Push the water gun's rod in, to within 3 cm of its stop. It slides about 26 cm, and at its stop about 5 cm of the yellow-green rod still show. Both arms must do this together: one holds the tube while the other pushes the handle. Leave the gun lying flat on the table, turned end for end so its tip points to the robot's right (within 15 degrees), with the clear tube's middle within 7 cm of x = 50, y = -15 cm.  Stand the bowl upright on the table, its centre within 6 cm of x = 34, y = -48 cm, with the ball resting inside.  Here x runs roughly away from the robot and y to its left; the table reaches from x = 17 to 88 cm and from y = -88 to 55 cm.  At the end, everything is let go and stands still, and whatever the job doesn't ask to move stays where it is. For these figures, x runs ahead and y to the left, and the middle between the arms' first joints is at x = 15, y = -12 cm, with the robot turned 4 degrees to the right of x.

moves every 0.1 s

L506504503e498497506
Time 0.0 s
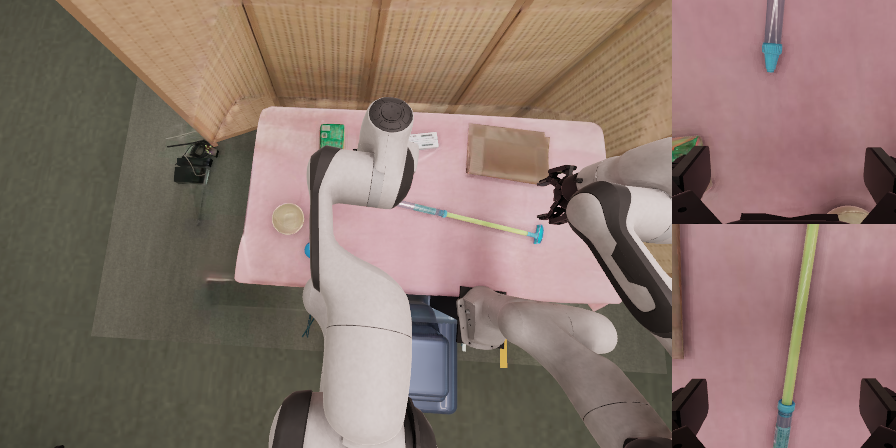C583 R640686293499600500491500400085e629600175 L520683306502600500486500401085e503599190

L523517510500501500500e495491521
L550536518500502501500e493482545
L580560521499503501500e496475572
L605584515497504502500e507471597
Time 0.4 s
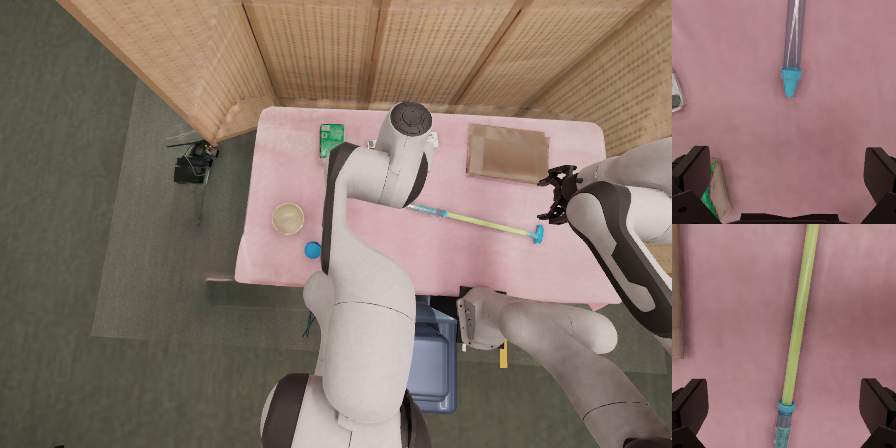C583 R640686293499600500491500400085e629600175 L533690311503600504484504401085e501596197

L581571508496503502500e512477582
L585580496496503503500e528483588
L585582485497503502500e541490584
L588583474498503502500e550497579
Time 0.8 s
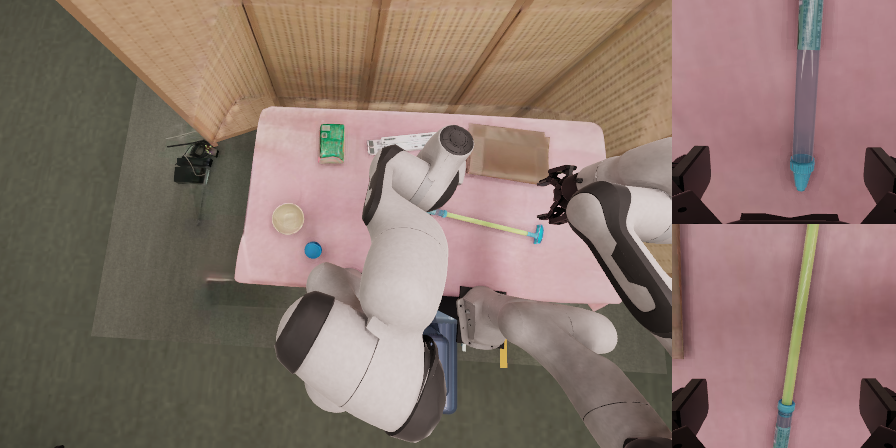C583 R640686293499600500491500400085e629600175 L561713309502600502480502402085e506591220

L580579465498504502500e553503568
L557562469498503502500e546505550
L531539484e531505531
L511518498
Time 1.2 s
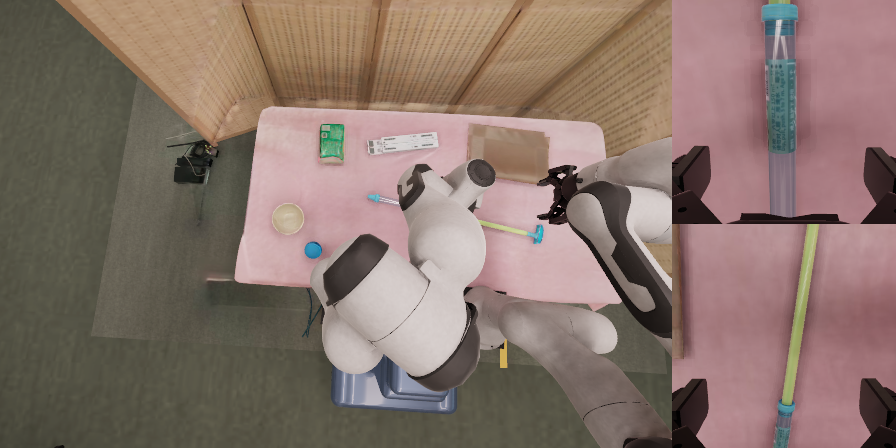C583 R640686293499600500491500400085e629600175 L579730299500600500476500403085e518592234

L502504506
L500500507
L499500505
L499501503
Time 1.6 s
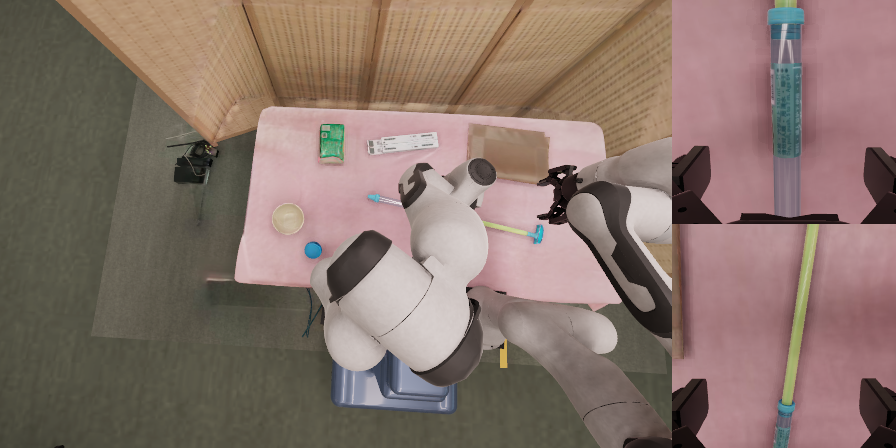C583 R640686293499600500491500400085e629600175 L579731300500600500476500403085e519592236

L498502502
L498502502
L498502502
L498502502
L498502502
L498502502
L499502502
L499502501
hold
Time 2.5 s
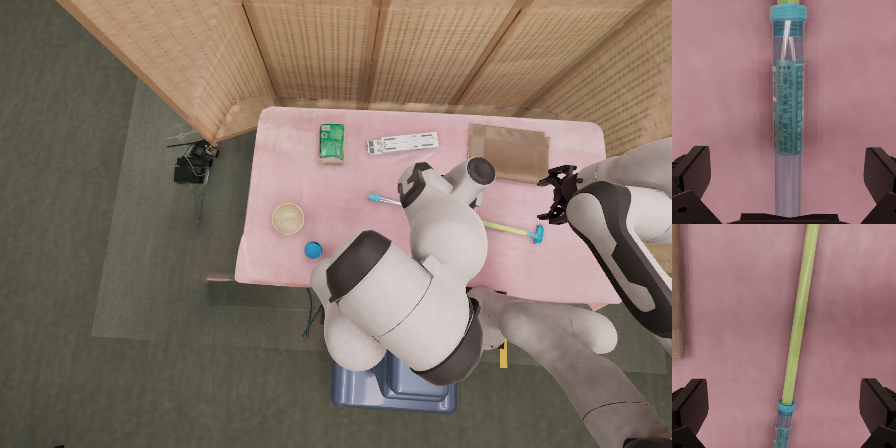C583 R640686293499600500491500400085e629600175 L579731301500600500477500403085e519592236

hold
hold
hold
hold
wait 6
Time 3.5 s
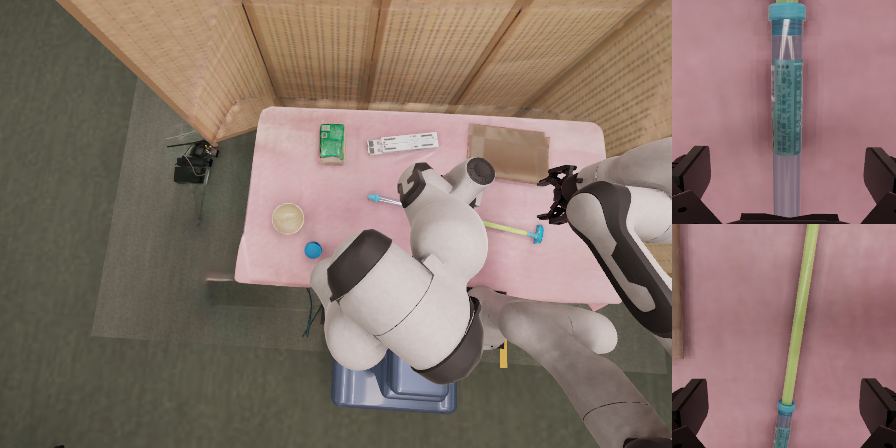C583 R640686293499600500491500400085e629600175 L579731300500600500477500403085e519592236

hold
hold
L501514500500500500483
L501529499500500500483
L500540498500500500484
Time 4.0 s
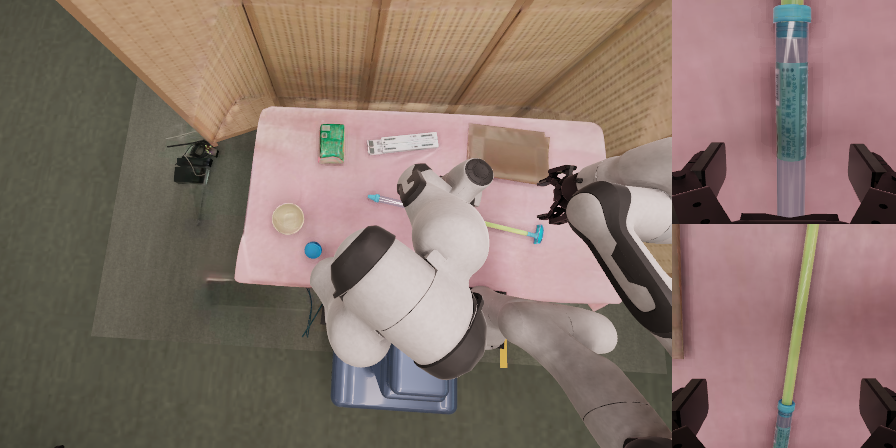C583 R640686293499600500491500400085e629600175 L579734301501600500477501403068e521593238

L498544496
L498540495
L498526496
L499518497
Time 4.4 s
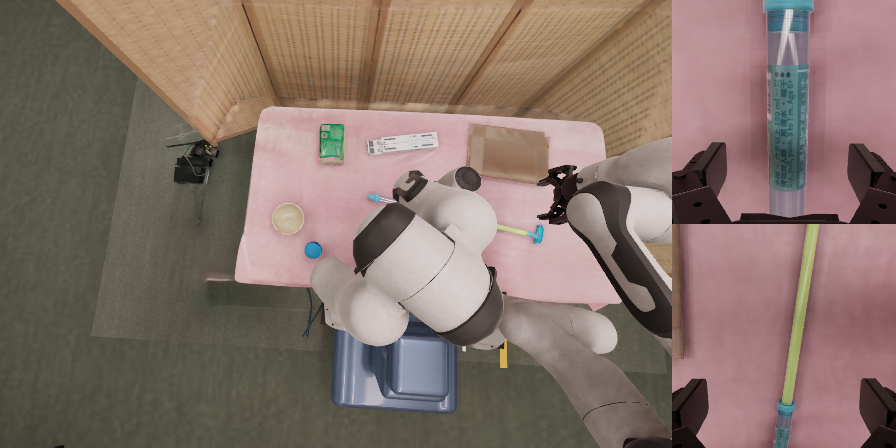C583 R640686293499600500491500400085e629600175 L578746300500600499477500403068e528596246

L501512499
L501510500
L501510500
L501510500
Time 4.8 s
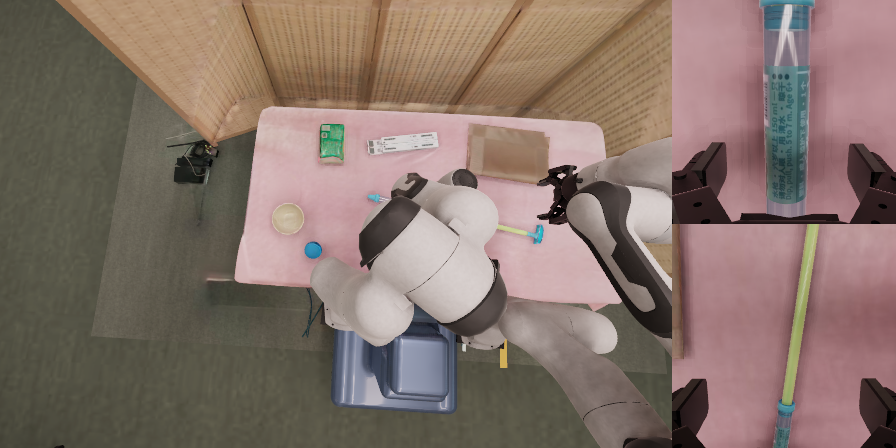C583 R640686293499600500491500400085e629600175 L578749300500600500477500403068e530597249

L501510500
L501510500
L502510500
L502507501
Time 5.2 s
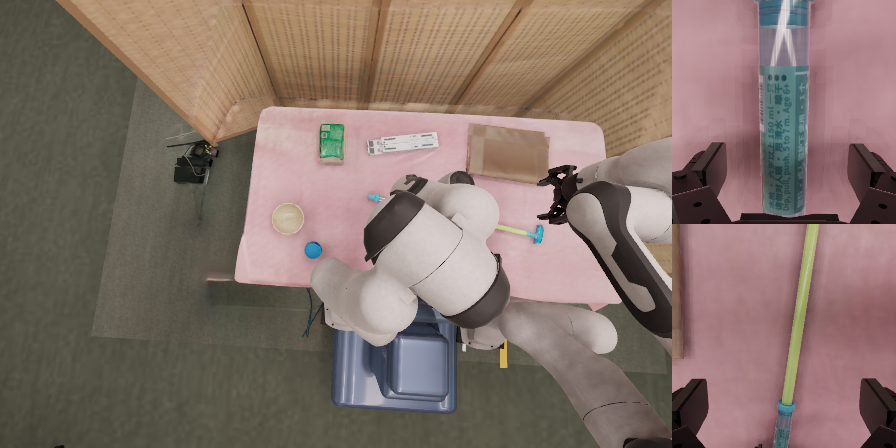C583 R640686293499600500491500400085e629600175 L578752300500600500477500403068e532598251

L502504501
L503502501
L503500501
L502499501
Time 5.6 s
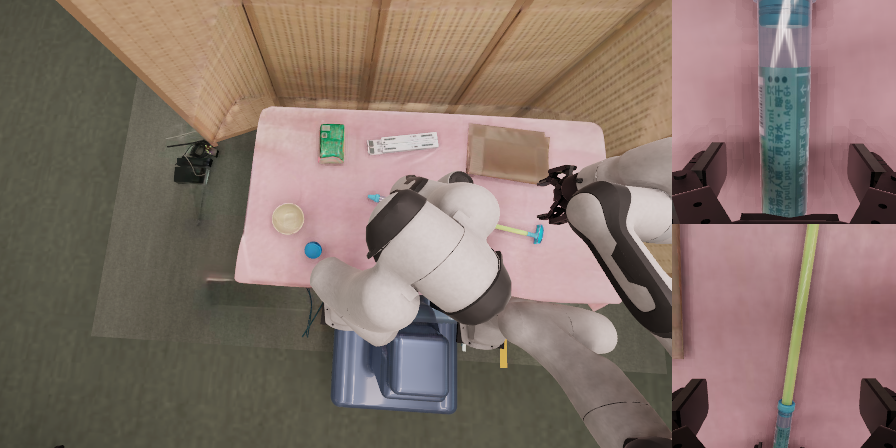C583 R640686293499600500491500400085e629600175 L578753300500600500477500403068e533599252

L502499501
L502499501
L502499501
L502500501
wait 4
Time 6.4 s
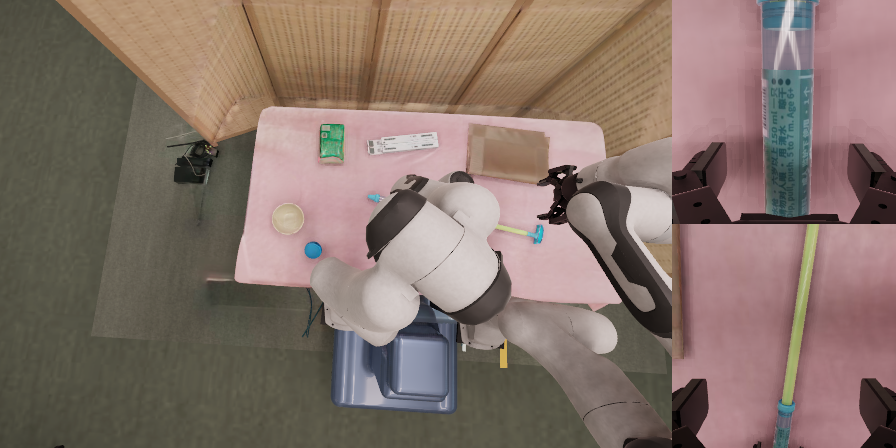C583 R640686293499600500491500400085e629600175 L579753300500600500477500403068e533599252

L501500499500500500460
L500500499500500500460
L500500499500500500460
L500500499500500500460
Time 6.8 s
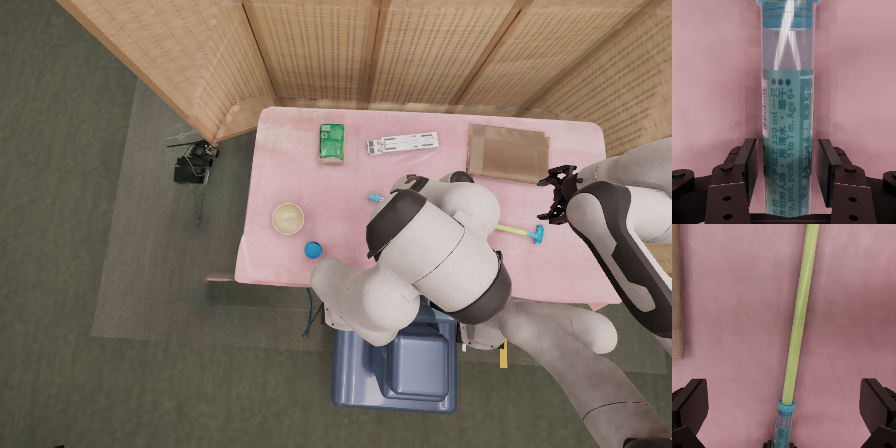C583 R640686293499600500491500400085e629600175 L579753300500600500477500403030e533599252

L500500499500500500466
L500500499500500500475
L500500499500500500475
L500500499500500500475
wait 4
R512508497500501502500 L500494499
R524516494501502504500 L500488499
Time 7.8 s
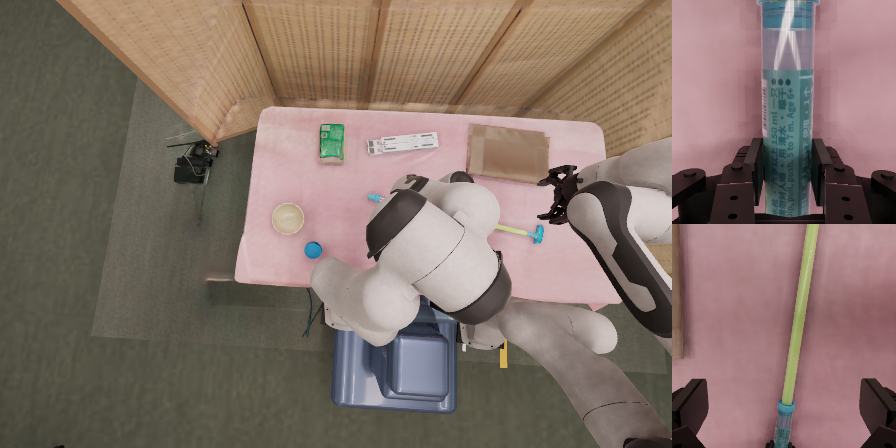C583 R641686293499600500490500400085e629600175 L579753300500600500477500403026e533599252

R532522493501502505500 L500484499
R540528491501502505500 L500469499
R543532490501502505500 L500454499
R540531491501502504500 L499446499
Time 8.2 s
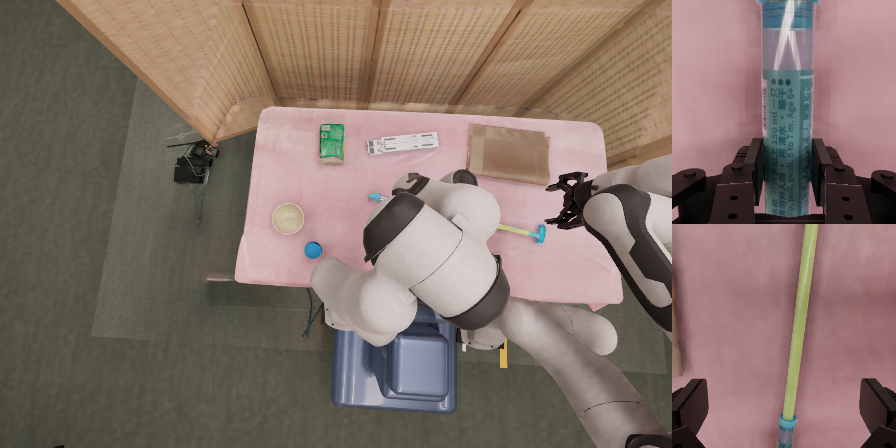C583 R651692290492600502487501401085e630600175 L579749300500600500477500403026e531597249

R541532491500502504500 L492444504
R542533492500502504500 L485448507
R541532493500502503500 L479456509
R542533492499502503500 L469466515
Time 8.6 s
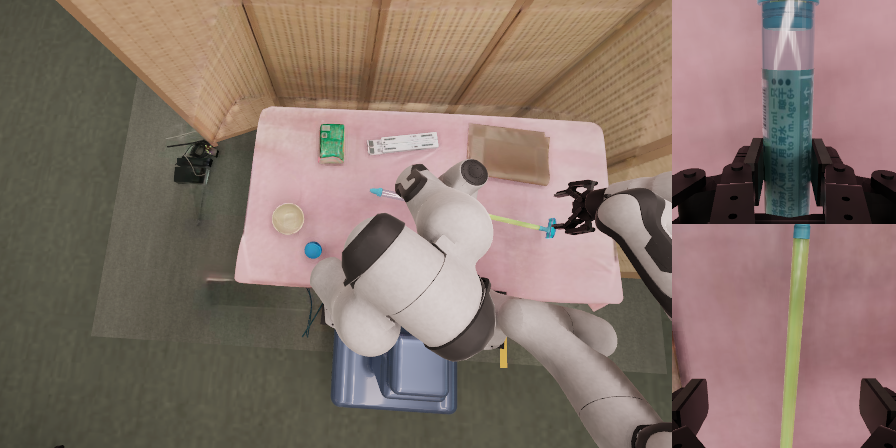C583 R661699288486599504484502401085e631598178 L578737303500600500479500402026e523594242

R543534491499502503500 L462474520
R541532491499501503500 L460479521
R543533491499501504500 L469484513
R542532491499502504500 L480487504
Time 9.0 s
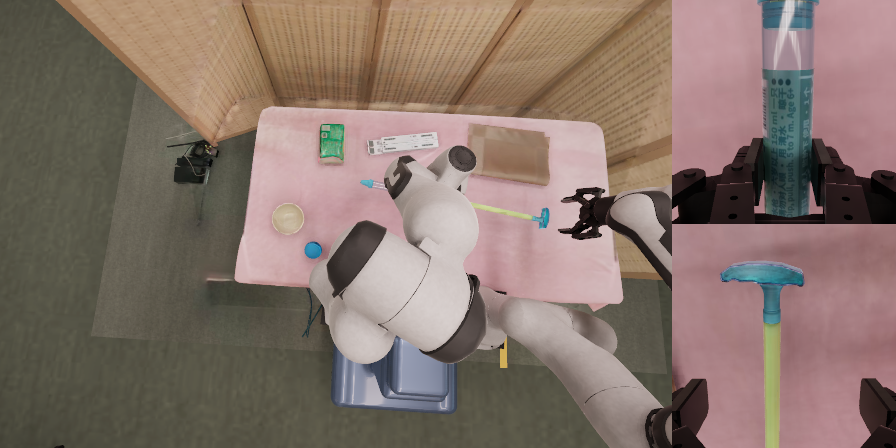C583 R672707285481598505481502402085e634596184 L570734310500600501480501402026e520593240

R541530492499502504500 L490488497
R531523495499501502500 L494488494499503500490
R527520497499501502500 L494488494
R523517499499501502500 L494488494
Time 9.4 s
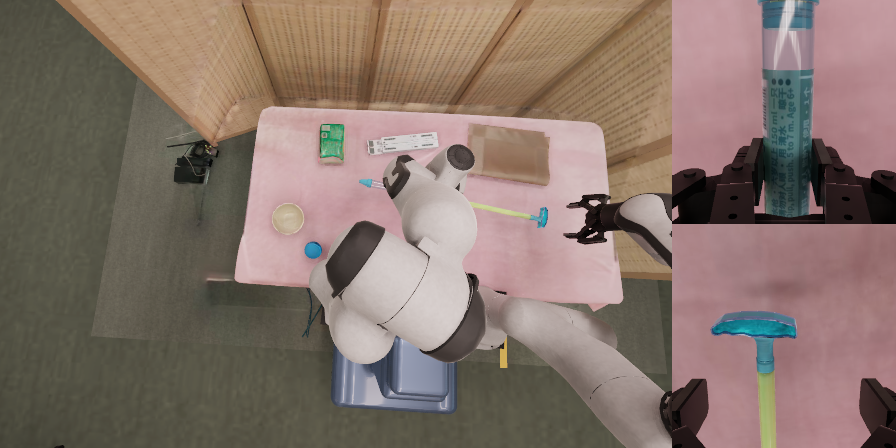C583 R681712283479598505479501402085e637595190 L569734310500600500480500402026e519593240

R521516500500501503500 L494488495
R519515500500501503500 L494488495
R517514500 L495489496
R515513500 L495490496
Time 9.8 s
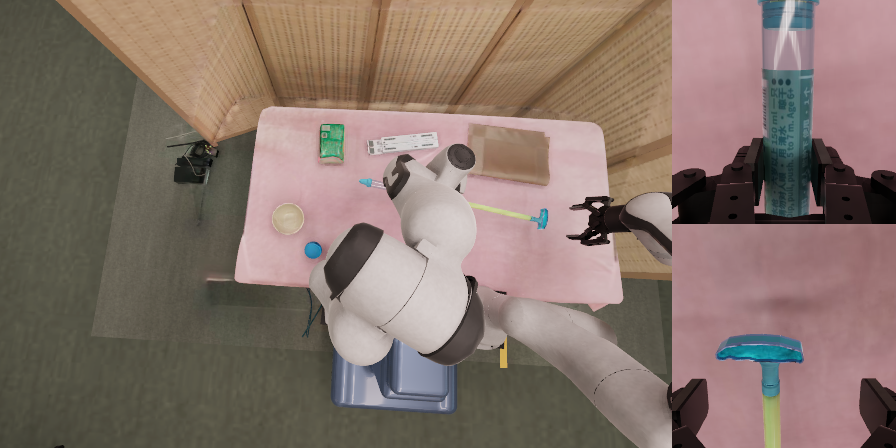C583 R685715282477597506479500402085e639594194 L569733310500600500479500402026e519592240

R514512501500501502500 L495491496
R513512501 L495492496
R513512501 L495492496
R512511501500501502500 L495492496
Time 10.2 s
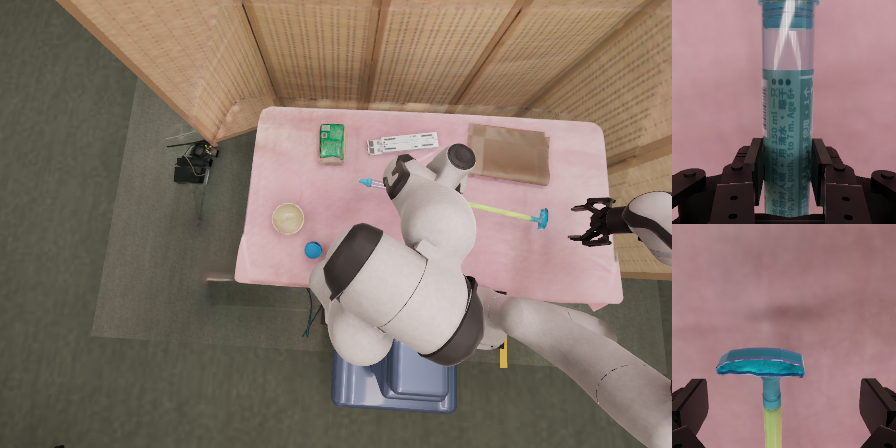C583 R687717282476597506478500403085e640593197 L569733310500600500479500402026e519592239

R509509501 L495492496
R507508502 L495492496
R505506502 L495493496
R504506502 L496495497
